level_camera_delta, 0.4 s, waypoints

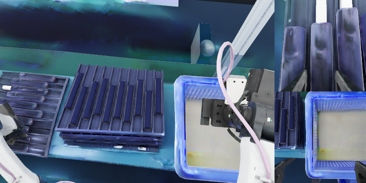R 245 589 242, 1 89 46, 100 2 -7, 90. L -562 991 290, -62 78 7, 13 1 99, 34. Camera 1051, 2 89 46, 100 -2 0

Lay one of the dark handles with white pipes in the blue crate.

L500513501501500500499
